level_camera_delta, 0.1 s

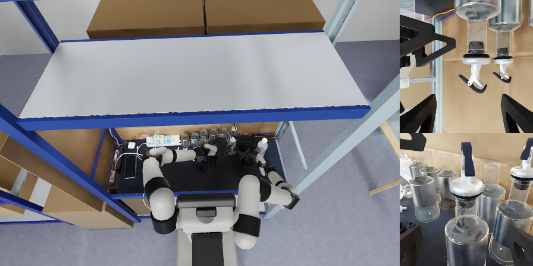R 219 1196 678, -78 7 62, 62 0 78, 77. L 145 1129 663, 67 43 60, -67 0 74, 58. Camera 1332, -2 84 55, 100 3 0

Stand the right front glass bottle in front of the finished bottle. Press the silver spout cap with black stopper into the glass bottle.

R515491489500501499501 L483489493501498500501
